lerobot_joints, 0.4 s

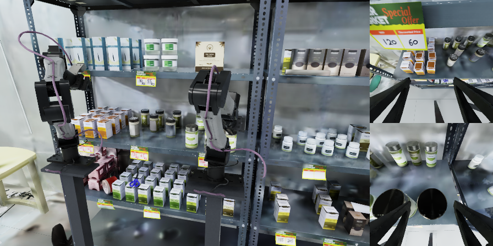R joints -11 57 19 6 -8 -5, 309 -344 129, 85 -2 -53, -2 -100 0, 80. L joints 39 36 59 -62 31 24, 194 355 306, 84 1 -54, 0 -100 -2, 79. Camera -730 -366 477, 93 22 -31, 23 -97 0
{"right_j1.pos": -10.7, "right_j2.pos": 56.9, "right_j3.pos": 19.2, "right_j4.pos": 5.6, "right_j5.pos": -8.1, "right_j6.pos": -4.8, "right_grip.pos": 89, "left_j1.pos": 38.7, "left_j2.pos": 36.2, "left_j3.pos": 58.8, "left_j4.pos": -61.8, "left_j5.pos": 30.9, "left_j6.pos": 24.4, "left_grip.pos": 88}

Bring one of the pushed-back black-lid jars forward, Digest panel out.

{"right_j1.pos": -3.8, "right_j2.pos": 40.5, "right_j3.pos": 21.8, "right_j4.pos": -13.4, "right_j5.pos": -8.3, "right_j6.pos": -4.4, "right_grip.pos": 90, "left_j1.pos": 13.3, "left_j2.pos": 32.7, "left_j3.pos": 49.0, "left_j4.pos": -49.6, "left_j5.pos": 3.7, "left_j6.pos": 4.2, "left_grip.pos": 86}
